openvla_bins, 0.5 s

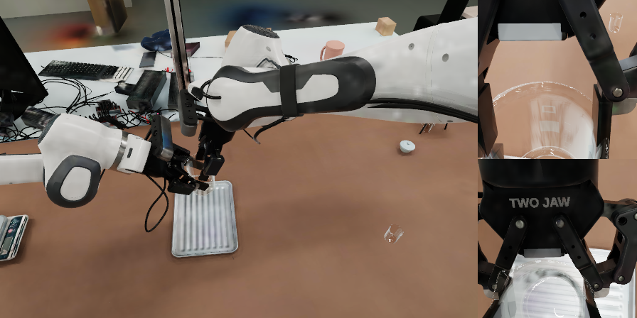R -91 20 751, -37 69 62, -22 -71 67, 64. L -92 44 776, 77 30 57, 21 71 -67, 64. Camera 810, 0 -68 -73

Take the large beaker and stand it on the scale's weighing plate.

128 128 128 128 128 128 88 128 128 128 128 128 128 71
